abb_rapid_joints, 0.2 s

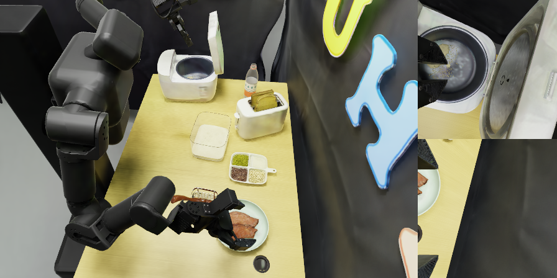R joints 4 -18 -20 -140 -3 77 36, 477 -322 222, 78 23 -58, 27 -96 -2, 108. L joints 88 47 106 -124 132 73 36, 204 541 316, 40 13 -91, 33 -94 1, 24. Camera 360 -706 1071, -3 65 -76, 100 5 0
T_ROB_R: MoveAbsJ [4.1,-18.5,-19.9,-139.6,-3.5,77.2,35.7], vmax, fine, tool0;
T_ROB_R: g_MoveTo 108.0;
T_ROB_L: MoveAbsJ [88.4,46.9,105.7,-123.8,132.3,72.7,35.7], vmax, fine, tool0;
T_ROB_L: g_MoveTo 23.7;

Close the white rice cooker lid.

T_ROB_L: MoveAbsJ [91.9,46.6,114.9,-124.6,138.1,71.5,36.9], vmax, fine, tool0;
T_ROB_L: g_MoveTo 24.4;
